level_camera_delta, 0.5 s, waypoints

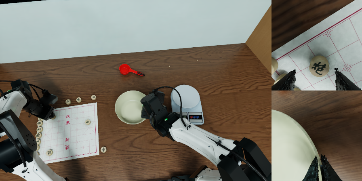R 50 710 319, -15 74 66, 96 26 -7, 6. L -456 768 311, 2 99 13, 92 3 -40, 39. Camera 813, -2 87 50, 100 2 0

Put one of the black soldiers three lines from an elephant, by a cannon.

R564498516500496500494 L517457533501480502501
